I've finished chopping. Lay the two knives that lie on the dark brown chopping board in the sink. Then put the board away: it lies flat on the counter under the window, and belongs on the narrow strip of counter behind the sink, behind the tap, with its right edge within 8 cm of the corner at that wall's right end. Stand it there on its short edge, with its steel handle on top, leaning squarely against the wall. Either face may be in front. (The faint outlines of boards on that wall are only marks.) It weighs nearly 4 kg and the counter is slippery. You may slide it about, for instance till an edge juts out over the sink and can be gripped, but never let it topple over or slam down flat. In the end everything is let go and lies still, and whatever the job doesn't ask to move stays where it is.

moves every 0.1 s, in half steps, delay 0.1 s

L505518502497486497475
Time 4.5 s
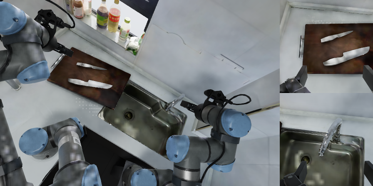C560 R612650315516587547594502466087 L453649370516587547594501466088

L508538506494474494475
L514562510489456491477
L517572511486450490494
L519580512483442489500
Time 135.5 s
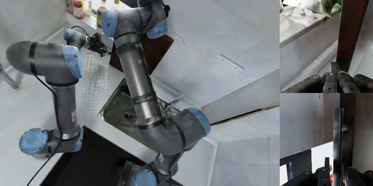C560 R551624421529580552463560429019 L514724438586549515517500401000

R528498482 L530500483
R528498484 L530502483
R528498484 L530502483
R528498484 L530502483
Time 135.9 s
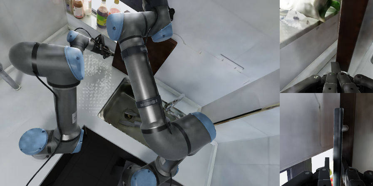C560 R556624418529580552463560429019 L520724436586549515517500401000

R528498482 L530502483
R528498484 L530502483
R528498484 L530502483
R528498484 L530502483
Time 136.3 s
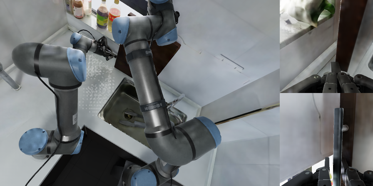C560 R561624415529580552463560429019 L525724433586549515517500401000

R528498482 L530502483
R528498482 L530502483
R528496484 L530504483
R526498484 L528504484
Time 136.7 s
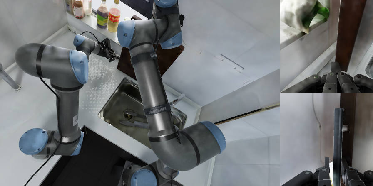C560 R566624412529580552463560429019 L530724430586549515517500401000

R519498489 L523504488
R514498491 L516506492
R507498495 L507506495
R503498497 L503506497
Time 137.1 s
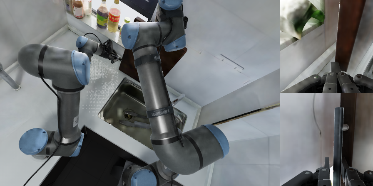C560 R569624411529580552463560429019 L533724429586549515517500401000

L501504497
L502504499
L502504499
L502504499
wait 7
R511500494 L503504497
R521500488 L507504495
R528500484 L516504490
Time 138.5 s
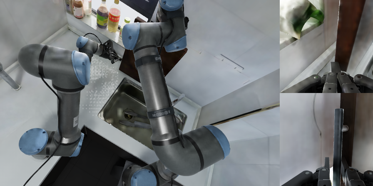C560 R571624410529580553463560429019 L533724428586549515517500401000

R526500484 L525504487
R527500486 L530504483
R529500486 L530504483
R529500486 L528504484
